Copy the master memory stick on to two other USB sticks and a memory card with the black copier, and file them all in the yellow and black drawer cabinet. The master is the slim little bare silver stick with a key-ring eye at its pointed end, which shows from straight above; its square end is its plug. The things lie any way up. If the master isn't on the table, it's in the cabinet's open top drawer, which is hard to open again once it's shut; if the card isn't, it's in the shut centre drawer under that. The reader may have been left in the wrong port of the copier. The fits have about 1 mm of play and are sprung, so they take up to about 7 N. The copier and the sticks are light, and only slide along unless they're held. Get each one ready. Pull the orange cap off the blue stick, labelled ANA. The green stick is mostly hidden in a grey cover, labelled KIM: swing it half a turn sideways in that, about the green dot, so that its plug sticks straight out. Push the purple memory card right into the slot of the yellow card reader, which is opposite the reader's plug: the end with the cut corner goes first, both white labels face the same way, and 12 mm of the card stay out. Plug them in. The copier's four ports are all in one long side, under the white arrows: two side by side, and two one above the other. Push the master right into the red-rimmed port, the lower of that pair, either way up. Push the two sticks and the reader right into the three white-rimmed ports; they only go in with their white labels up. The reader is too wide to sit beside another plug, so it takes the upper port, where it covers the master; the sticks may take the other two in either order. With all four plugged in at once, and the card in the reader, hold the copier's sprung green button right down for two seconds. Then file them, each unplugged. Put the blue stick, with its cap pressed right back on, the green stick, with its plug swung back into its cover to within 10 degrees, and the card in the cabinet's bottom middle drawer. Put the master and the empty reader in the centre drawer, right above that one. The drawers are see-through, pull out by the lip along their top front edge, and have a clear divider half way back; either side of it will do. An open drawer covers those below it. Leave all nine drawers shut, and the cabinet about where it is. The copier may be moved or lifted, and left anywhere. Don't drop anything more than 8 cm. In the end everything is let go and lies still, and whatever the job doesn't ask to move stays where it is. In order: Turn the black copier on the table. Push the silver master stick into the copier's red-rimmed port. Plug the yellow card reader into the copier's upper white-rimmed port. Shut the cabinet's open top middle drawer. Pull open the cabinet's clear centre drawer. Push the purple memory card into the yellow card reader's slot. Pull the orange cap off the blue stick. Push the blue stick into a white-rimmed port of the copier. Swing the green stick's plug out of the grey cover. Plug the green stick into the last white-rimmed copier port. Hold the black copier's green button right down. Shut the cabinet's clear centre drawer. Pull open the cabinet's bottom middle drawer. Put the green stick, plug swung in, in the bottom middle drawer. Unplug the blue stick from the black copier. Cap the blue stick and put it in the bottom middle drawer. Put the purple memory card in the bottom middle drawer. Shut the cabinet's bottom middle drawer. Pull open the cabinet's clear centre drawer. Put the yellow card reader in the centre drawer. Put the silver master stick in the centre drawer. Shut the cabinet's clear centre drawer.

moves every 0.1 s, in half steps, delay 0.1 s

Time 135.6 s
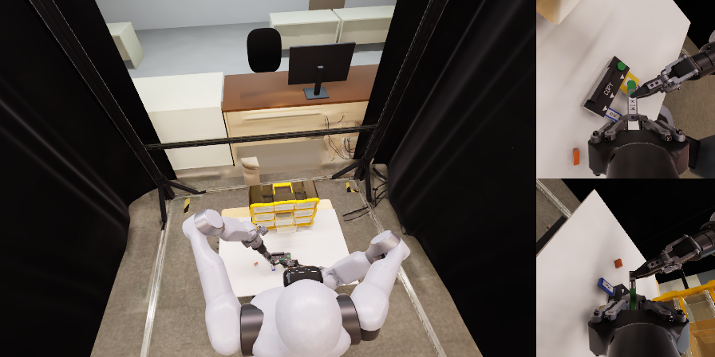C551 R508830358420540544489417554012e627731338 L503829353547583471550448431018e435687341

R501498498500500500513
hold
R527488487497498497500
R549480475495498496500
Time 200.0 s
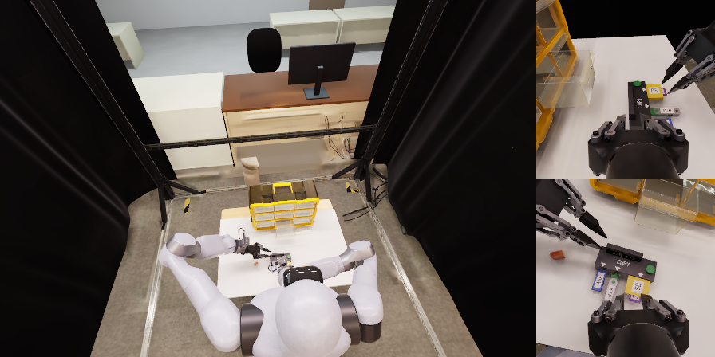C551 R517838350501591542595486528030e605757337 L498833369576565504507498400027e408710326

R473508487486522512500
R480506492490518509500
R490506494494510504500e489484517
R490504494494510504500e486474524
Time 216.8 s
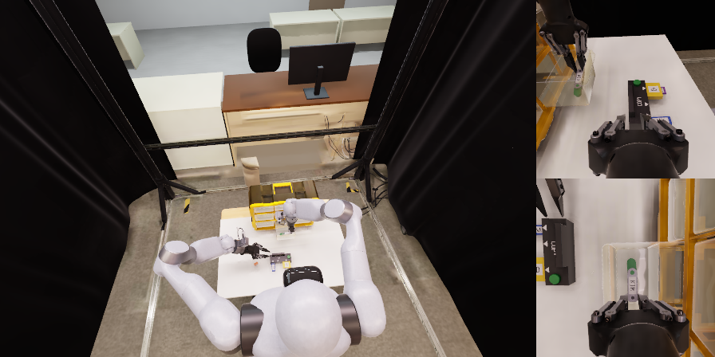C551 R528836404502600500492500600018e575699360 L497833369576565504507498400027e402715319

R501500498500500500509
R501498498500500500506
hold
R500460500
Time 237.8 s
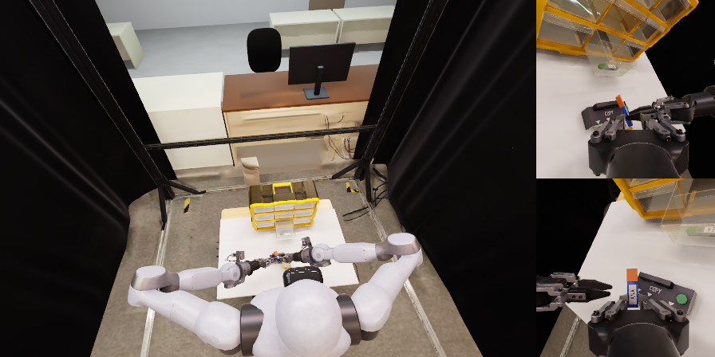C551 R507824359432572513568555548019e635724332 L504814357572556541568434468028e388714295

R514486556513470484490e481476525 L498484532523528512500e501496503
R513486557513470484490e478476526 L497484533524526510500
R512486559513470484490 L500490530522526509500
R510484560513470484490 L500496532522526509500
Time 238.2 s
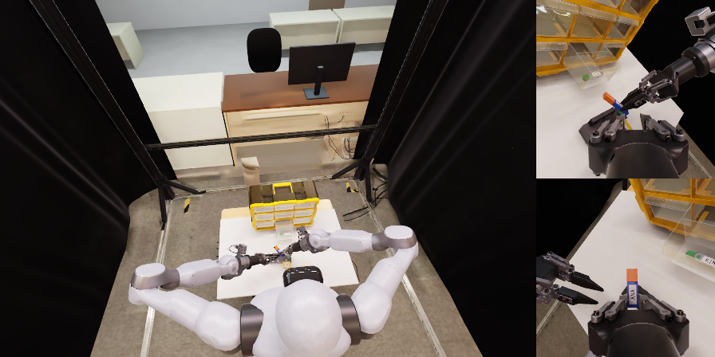C551 R510822367439579504561543567019e631718337 L505811359577555532563445445028e388712297

R515486558514470482490 L500504530524526510500
R516486556514470482490e450440542 L499512530523526512500
R514486556513470484490e444432542 L499520528521528511500
R517488559514470482490 L499522530522528509500
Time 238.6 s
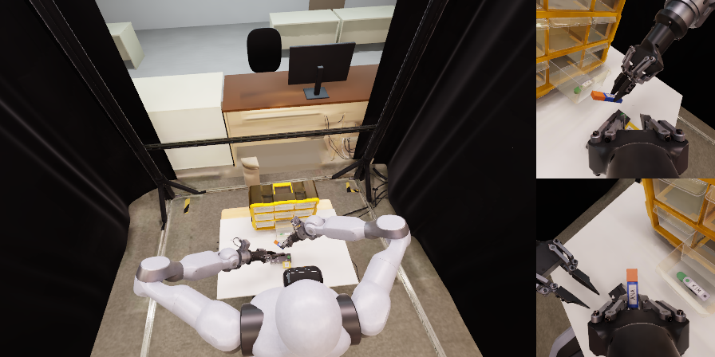C551 R512819377450586497545529584019e621708346 L508813362580556522549461423028e392712304

R519490558512470481490 L499530530522526509500e521514533
R516486556514470482490 L499536530521526511500e523518533
R515486558514470482490e428432528 L501540529522526509500
R515486554512470481490e418428526 L502542531522526509500
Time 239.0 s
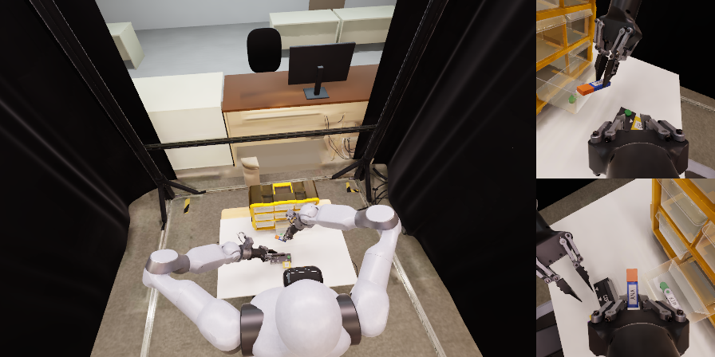C551 R515818385460592494530519594019e611700351 L509819364580559514535474410028e396714311

R519486560515470480490 L501548529522528509500
R519486558514470482490 L501548529522528509500
R514486556513470484490 L499548528521526511500
R513486557513470484490e429462509 L500546526521528511500
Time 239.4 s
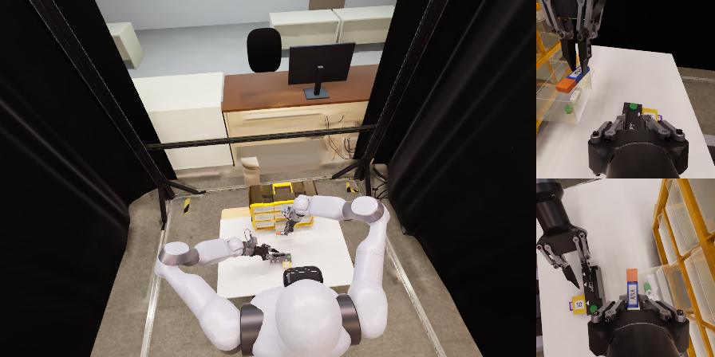C551 R518816394474596494509508599019e596689355 L511828367578562506516490402028e403717319

R512498548511474485490e436474508 L498526521513516505500
R515508543511480485490 L493510517e503510499
R509536525505490493490 L493500512e494508493
R502558510 L496496514
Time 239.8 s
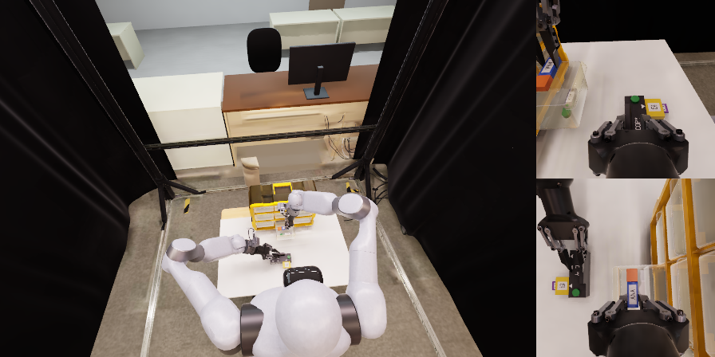C551 R520817403484599497491501600019e585687357 L511834368576565502506496400028e407719323

R506546502 L496496514
R501536503 L496496514
R499536508e507536505 L498496510
R502540501e508542506 L499498508
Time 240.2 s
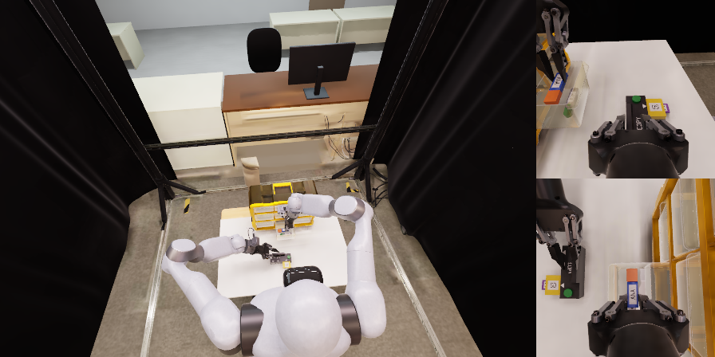C551 R520827403484599497491501600019e584693359 L511833369576565503506497400028e407720323

R499526502 L498498504
R498518506
R500518506
R498518504
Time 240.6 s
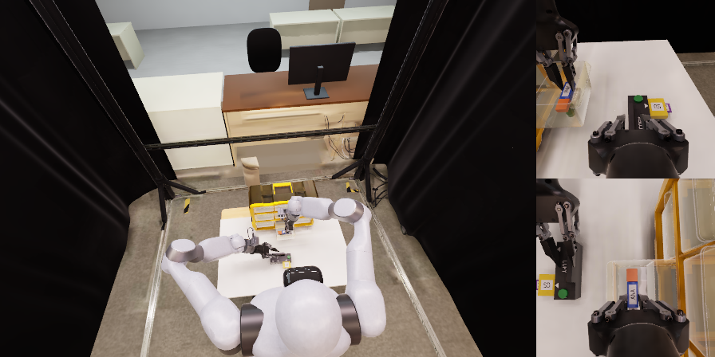C551 R521832403484599497492502600019e584698359 L511833370576565504507497400028e406720323

R498514504
R498510504
R500512504e508518501
R502514505e509520499
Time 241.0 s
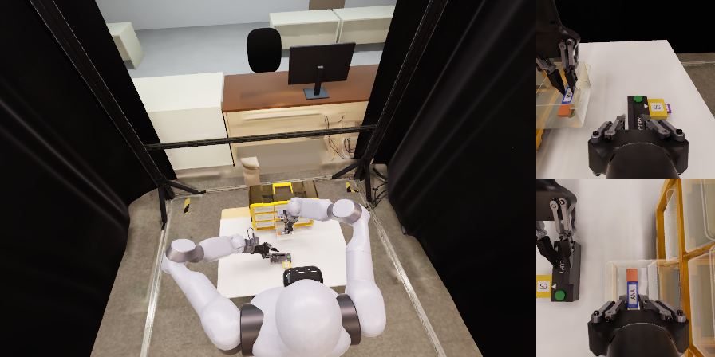C551 R520835403484599497491501600019e584701360 L511833370576565503507498400028e406720323

R499512502
R500504504
R500500504
R500498504
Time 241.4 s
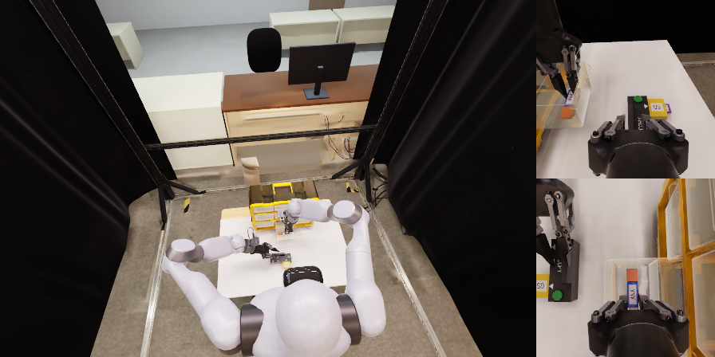C551 R520836403484599497491502600019e584703360 L511833370576565503507498400028e406720323

R498498504
R498498504
R498498504
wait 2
R501498503502500501514
R501498503502500501509
R501498498500500500506
hold
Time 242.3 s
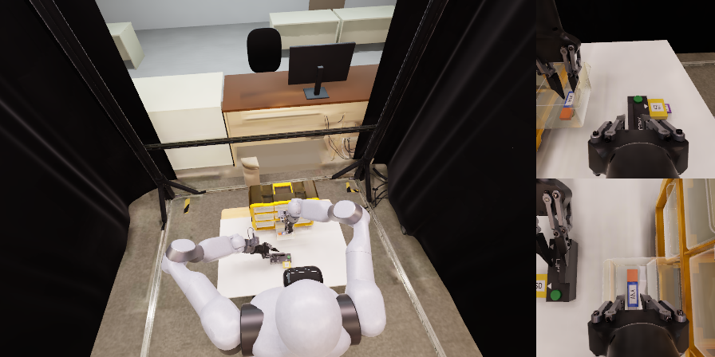C551 R521836403484599498492501600028e585702360 L511833370576565503507498400028e406720323

R498458499
R499420497
R497398503
R497404497
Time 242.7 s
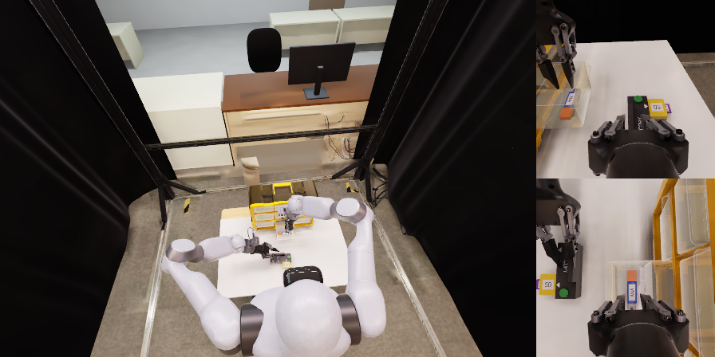C551 R521824403484599498492501600028e588696358 L511833370576565503507498400028e406720323

R498444478500516500500e538470487
R498482462501532503500e546492489
R499508441498536504500
R499514439499536502500
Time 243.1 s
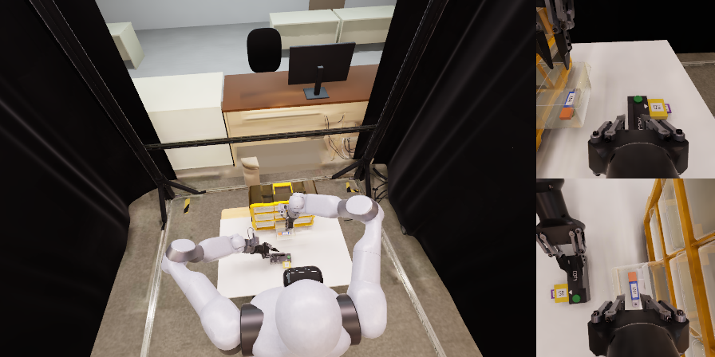C551 R521817398483599503511499599028e595690356 L511833370576565503507498400028e406720323

R497514438498538504504
R499516435498538504500e509482493
R505514441500536500505e511488494
R507516442500536500500
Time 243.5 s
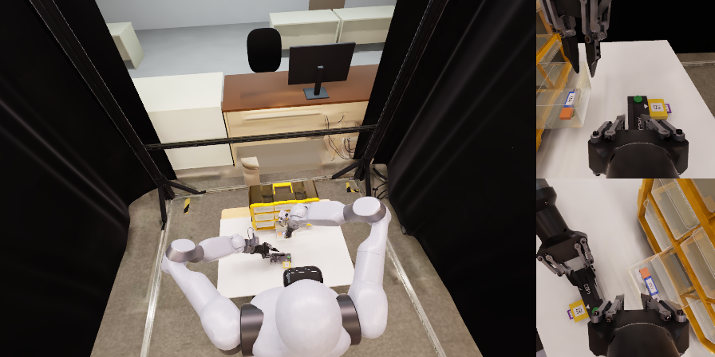C551 R520819388483598508539499592032e600690355 L511833370576565503507498400028e406720323

R503518441499538502500
R500520437498538504500e503500499
R499520439498538504500e488490502
R507520442500536500500
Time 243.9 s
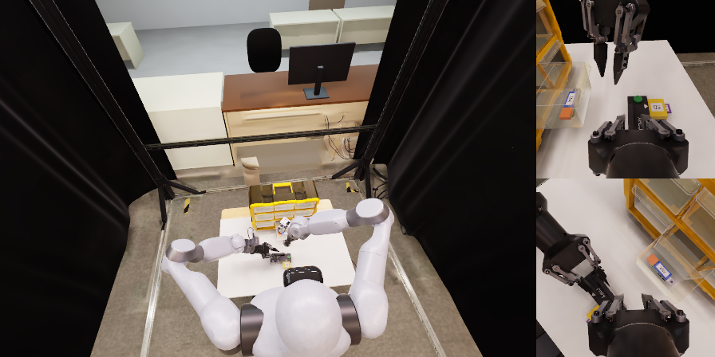C551 R520822379483598513561500579033e602692354 L511833370576565503507498400028e406720323

R505522441499538502500
R503526436497538501500
R502526438497538501500
R499526439498538504500
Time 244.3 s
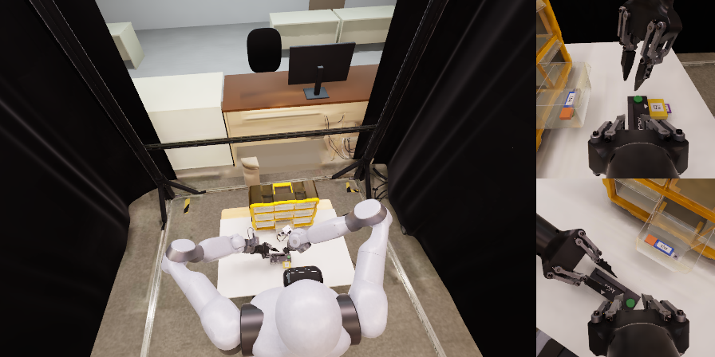C551 R521826370487597519582500558033e601695355 L511833370576565503507498400028e406720323

R500528437498538504500
R501530435497536501500
R499518456497520501500e502546501
R498516462497518501500e507548499
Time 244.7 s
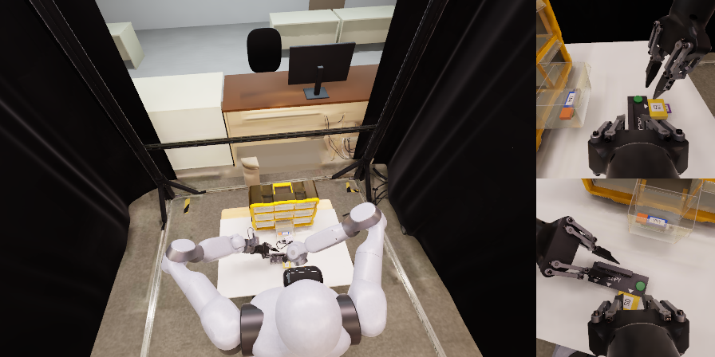C551 R521831359490597522594502535033e600704356 L511833370576565503507498400028e406720323

R502518468499526502500
R501520457497524501500
R501512472498512499500
R499508476498508499500e504530495
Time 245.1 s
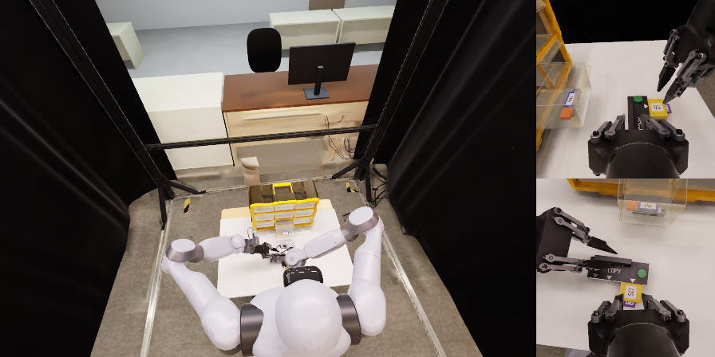C551 R521834354493597524598502520033e601712356 L511833370576565503507498400028e406720323

R501508481500512500500e509534495
R501510477499512502500
R501510481499510502500
R501508481497510501500
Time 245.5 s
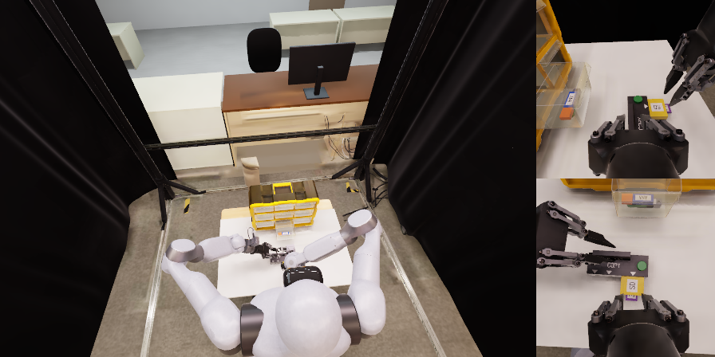C551 R521835351494597524599503513033e601717355 L511833370576565503507498400028e406720323

R501508481498510499500
R501508481500510500500
R502506486e504522495
R501504492e507516494
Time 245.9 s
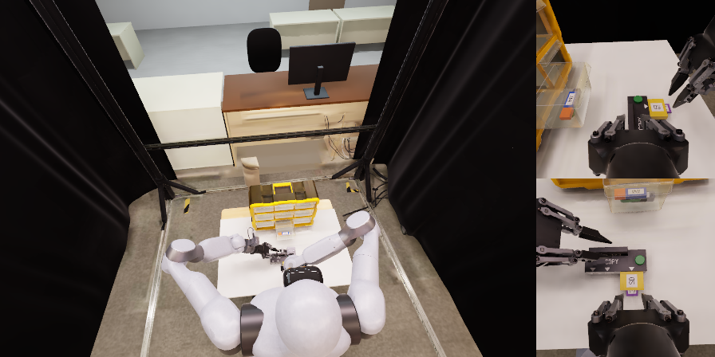C551 R521837348495597525600503506033e600720355 L511833370576565504507498400028e406720323

R502502496
hold
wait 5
R499510502 L510508502
R498520504 L518516503
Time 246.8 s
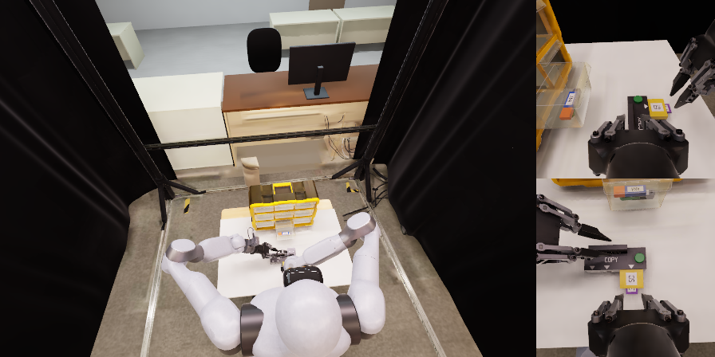C551 R521837348495597525600504506033e601722355 L511833370576565504507498400028e407720323

R500522506 L521518502
R500520504 L514516502
R500512504 L507510503
R501512503 L508508501500498500491
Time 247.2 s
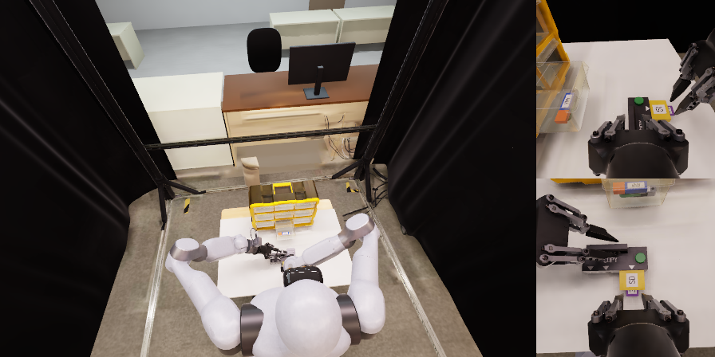C551 R521841349495597525600504505033e600723355 L514836370576565503506498400028e409722325

R498512504 L510508502500498500491
R499514502 L513510499500500500494
R498514504 L513512501
R501510503 L506508502
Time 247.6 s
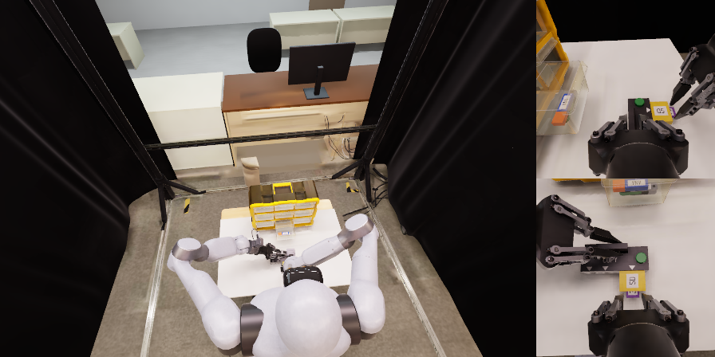C551 R521843349495597525600504505033e600725354 L517838370576565504507498400020e410723326

R502504501500500500484e503510497 L502504501500500500486
R500502500500500500484e503508497 L499502502500500500486
R500502500500500500489 L500502500500500500491
R500500500500500500495 L500502500500500500495
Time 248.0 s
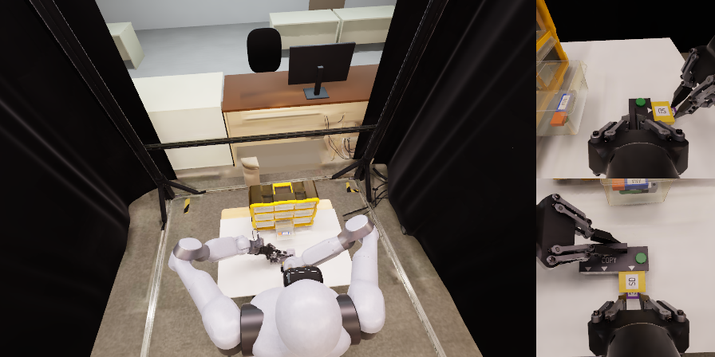C551 R521844350495597525600504506023e600726354 L517838370576565504507498400013e411724326

R500500500500500500495 L500502500500500500494
R500500500500500500495 L500502500500500500494
R500500500500500500505
hold
